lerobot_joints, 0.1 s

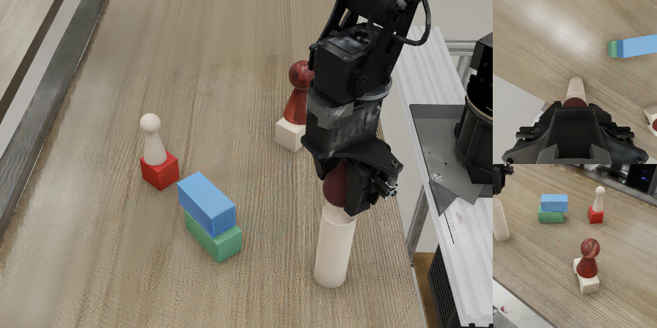R joints 40 -7 28 -2 68 9, 196 163 128, 1 2 -100, 51 -86 -2, 31. Camera 266 493 460, 2 -72 -69, -100 -2 0
{"j1.pos": 40.4, "j2.pos": -7.0, "j3.pos": 28.4, "j4.pos": -1.8, "j5.pos": 68.0, "j6.pos": 8.9, "grip.pos": 63}

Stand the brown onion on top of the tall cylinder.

{"j1.pos": 40.7, "j2.pos": -6.3, "j3.pos": 29.4, "j4.pos": -2.3, "j5.pos": 66.9, "j6.pos": 8.9, "grip.pos": 42}
